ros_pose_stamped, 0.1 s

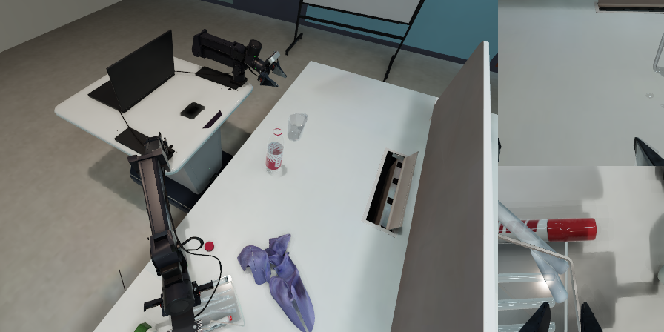R 436 -686 36, 16 -34 -93, -66 -74 16, 20. L 236 302 112, 95 0 -31, 1 -100 1, 88. Camera 627 -660 792, -30 52 -80, 86 51 0
right_pose: {position: {x: 0.4357, y: -0.6863, z: 0.0362}, orientation: {x: 0.922, y: -0.335, z: 0.136, w: 0.136}}
right_gripper: {position: 0.0199}
left_pose: {position: {x: 0.2359, y: 0.3022, z: 0.1118}, orientation: {x: 0.810, y: 0.006, z: 0.586, w: 0.002}}
left_gripper: {position: 0.0878}

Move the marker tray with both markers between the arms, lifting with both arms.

right_pose: {position: {x: 0.4366, y: -0.6892, z: 0.0276}, orientation: {x: 0.922, y: -0.337, z: 0.137, w: 0.135}}
right_gripper: {position: 0.0193}
left_pose: {position: {x: 0.2359, y: 0.3023, z: 0.1119}, orientation: {x: 0.810, y: 0.006, z: 0.586, w: 0.002}}
